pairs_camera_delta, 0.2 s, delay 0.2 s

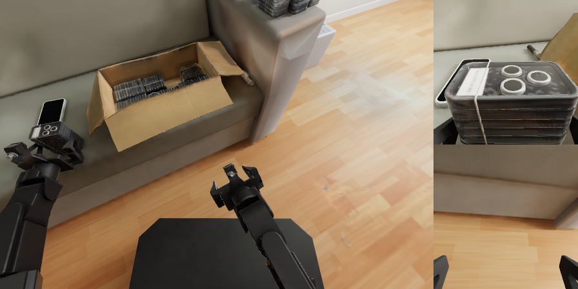R 41 101 552, -28 -39 88, 88 -46 8, 99. L -493 -6 540, -21 -79 57, 98 -19 10, 99. Base. Camera 520, 0 -50 -87

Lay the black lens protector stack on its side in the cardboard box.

R: position x=+0 y=+0 z=+0 rotation rx=+0.0 ry=+0.1 rz=+0.0 | L: position x=-2 y=-10 z=+6 rotation rx=+0.1 ry=+0.0 rz=+0.1 | base forward=+0 left=+0 turn_left=+0.0
